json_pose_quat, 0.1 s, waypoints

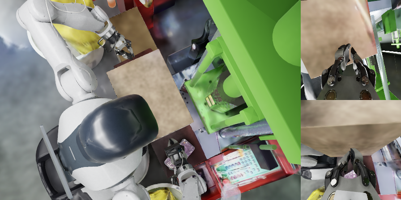R 245 -106 277, 3 91 -42, 100 -3 0, 0. L 255 340 292, 36 -76 -54, 93 23 29, 0. Camera 149 -91 1691, 7 14 -99, 90 -43 0
{"right": {"position": [0.245, -0.106, 0.277], "rotation": [0.374, -0.605, -0.589, -0.385], "gripper": 0.000}, "left": {"position": [0.255, 0.340, 0.292], "rotation": [0.446, 0.593, 0.645, -0.183], "gripper": 0.000}}

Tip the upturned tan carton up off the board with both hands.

{"right": {"position": [0.242, -0.094, 0.276], "rotation": [0.376, -0.603, -0.591, -0.381]}, "left": {"position": [0.255, 0.328, 0.293], "rotation": [0.447, 0.593, 0.644, -0.185]}}
